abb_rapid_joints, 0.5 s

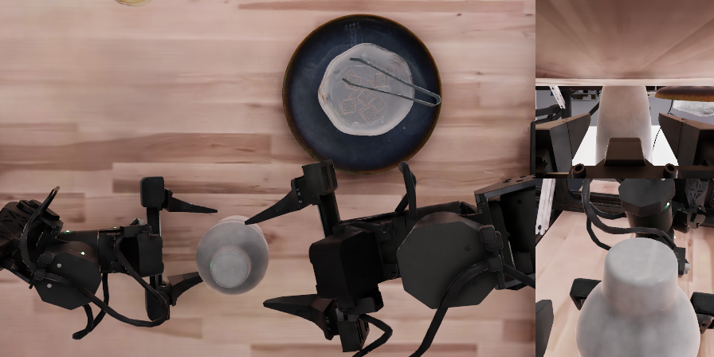R joints 13 84 50 12 0 0, -99 -17 225, -21 90 -38, 97 22 -1, 80. L joints -26 124 27 78 -27 -9, -107 57 39, 4 -96 -29, 100 4 0, 80. Camera -3 -6 722, -2 -2 -100, 0 -100 2
T_ROB_R: MoveAbsJ [12.7,83.9,49.8,11.8,-0.1,0.1], vmax, fine, tool0;
T_ROB_R: g_MoveTo 79.8;
T_ROB_L: MoveAbsJ [-25.8,124.5,27.1,78.2,-27.0,-8.9], vmax, fine, tool0;
T_ROB_L: g_MoveTo 79.8;

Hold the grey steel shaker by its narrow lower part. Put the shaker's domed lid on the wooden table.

T_ROB_R: MoveAbsJ [12.5,87.7,52.7,13.0,-0.3,0.1], vmax, fine, tool0;
T_ROB_L: MoveAbsJ [-24.4,126.7,30.6,78.2,-26.0,-7.9], vmax, fine, tool0;
